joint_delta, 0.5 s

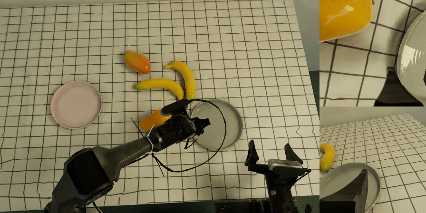R joints -6 0 1 5 19 5, 179 -307 151, 95 -7 -30, -11 -99 -12, 100. L joints -62 116 -84 9 45 -81, 261 -88 59, 23 -22 -95, 25 -93 28, 37. Camera 23 19 972, 33 -1 -94, -3 -100 0

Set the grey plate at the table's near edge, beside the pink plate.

L502554509509428488476
